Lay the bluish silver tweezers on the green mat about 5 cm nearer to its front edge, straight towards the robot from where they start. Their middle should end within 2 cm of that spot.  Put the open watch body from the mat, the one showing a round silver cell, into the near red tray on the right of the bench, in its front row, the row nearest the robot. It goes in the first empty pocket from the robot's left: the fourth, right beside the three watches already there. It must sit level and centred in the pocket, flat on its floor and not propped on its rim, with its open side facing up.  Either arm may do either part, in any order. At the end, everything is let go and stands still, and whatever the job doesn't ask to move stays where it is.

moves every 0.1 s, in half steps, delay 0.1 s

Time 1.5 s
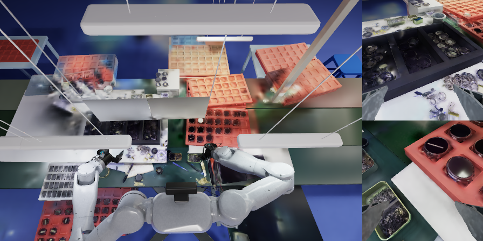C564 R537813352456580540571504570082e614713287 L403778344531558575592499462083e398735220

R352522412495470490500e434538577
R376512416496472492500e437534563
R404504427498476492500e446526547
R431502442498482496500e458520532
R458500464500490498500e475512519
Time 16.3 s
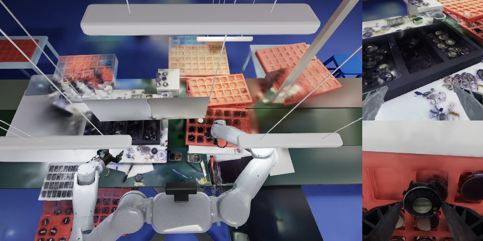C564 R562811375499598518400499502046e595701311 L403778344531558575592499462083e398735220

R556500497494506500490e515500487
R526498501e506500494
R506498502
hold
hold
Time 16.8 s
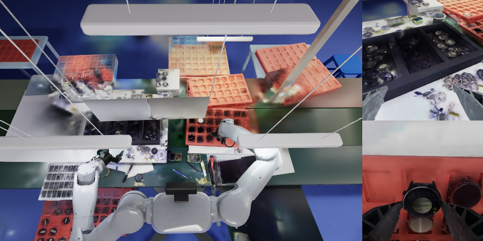C564 R572811374500599515400500505046e598701309 L403778344531558575592499462083e398735220

hold
R502504500
R502506500
R502508500
R502510500
R500510500
R500508500
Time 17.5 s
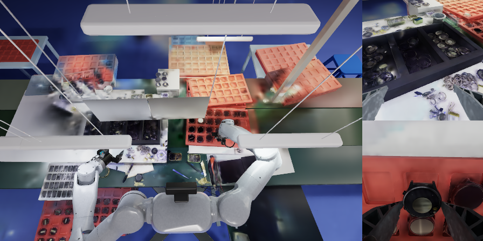C564 R572813374500599515400500505046e598702309 L403778344531558575592499462083e398735220

R502508500
R502510500
R500510498
R500508500
R500508500
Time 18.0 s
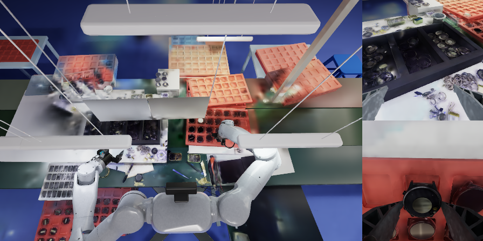C564 R572815374500599515400500505046e598703309 L403778344531558575592499462083e398735220

R502510500
R502510500
R500510500
R500508500
R500510500
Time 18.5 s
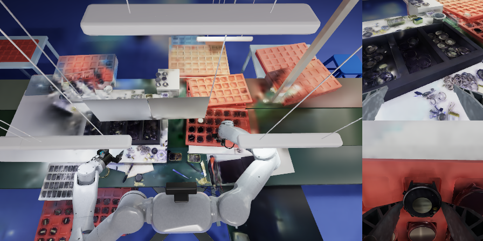C564 R573817373500599515400500505046e597704309 L403778344531558575592499462083e398735220

R500510502
R500510502
R500510502
R502510500
R500508500
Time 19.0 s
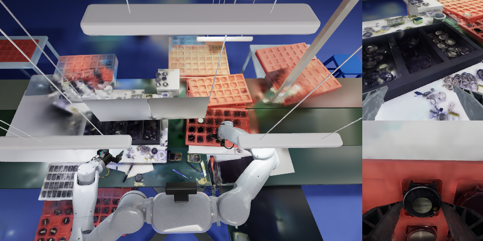C564 R572819373500599515400499505046e597705310 L403778344531558575592499462083e398735220

R500504500
hold
hold
hold
R500502502502500500514
R500502502500500500507
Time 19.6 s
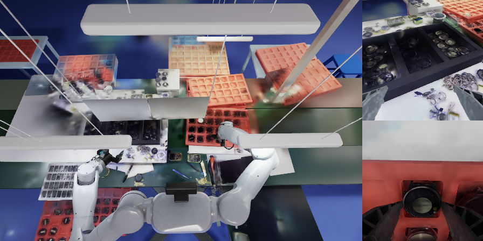C564 R573819373500599515400500505046e597705310 L403778344531558575592499462083e398735220

hold
hold
hold
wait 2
R500490500
R500480500
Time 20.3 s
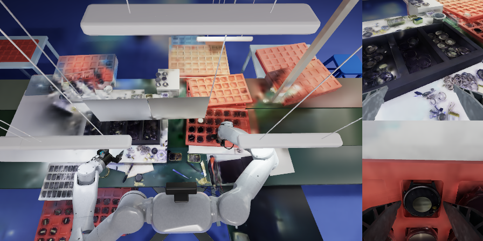C564 R572819374500599515400500505053e597705310 L403778344531558575592499462083e398735220

R502448494502500498509
R503422490502500500509
R501408482502500502505
R503408476
R501444486
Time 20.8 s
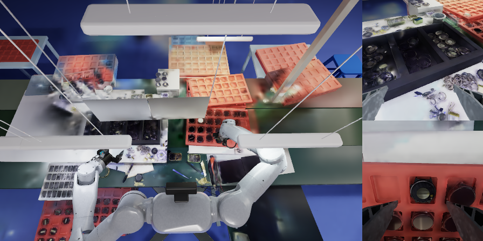C564 R573804370501599514400500505061e602698305 L403778344531558575592499462083e398735220

R500480498
hold
hold
hold
hold
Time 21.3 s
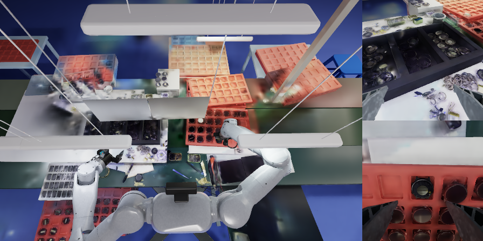C564 R572800368500599515400500505061e605695301 L403778344531558575592499462083e398735220

hold
hold
hold
hold
hold
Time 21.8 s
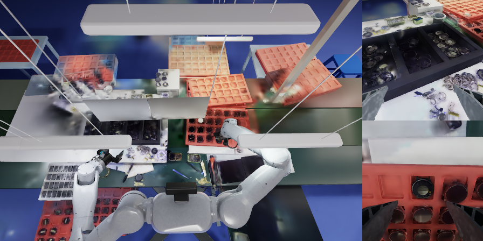C564 R573799368501599515400500505061e605695301 L403778344531558575592499462083e398735220

hold
hold
hold
hold
hold
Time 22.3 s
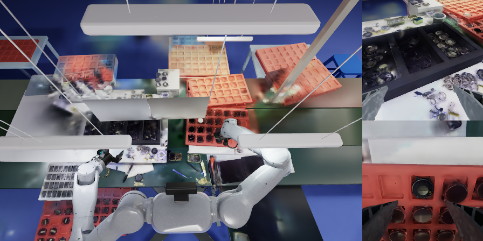C564 R573799368501599515400500505061e605695301 L403778344531558575592499462083e398735220

done
